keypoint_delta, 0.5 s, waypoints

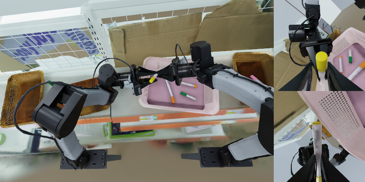R 48 601 325, -92 37 12, 20 71 -68, 12. L 26 576 299, 100 -6 3, 7 77 -63, 30. Camera 760, -7 92 38, 100 7 0

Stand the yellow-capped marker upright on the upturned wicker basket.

R500500500502508493497492508 L501505501498480519502526484
